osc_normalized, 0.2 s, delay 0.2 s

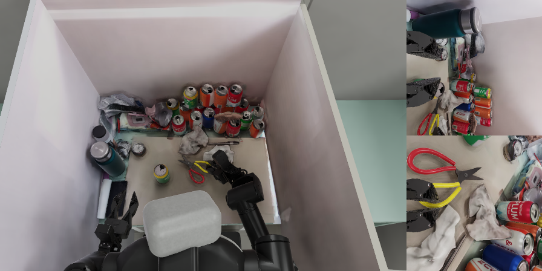R 433 -96 41, 50 44 -74, 66 -75 0, 9. L 265 222 224, 95 -16 -27, -16 -99 2, 33. Camera 35 -42 1292, 40 -2 -92, -2 -100 1

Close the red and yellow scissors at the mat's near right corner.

[-0.084, 0.005, 0.018, -0.027, 0.048, -0.109, 0.97, 0.000, 0.000, 0.000, 0.000, 0.000, 0.000, 0.30]
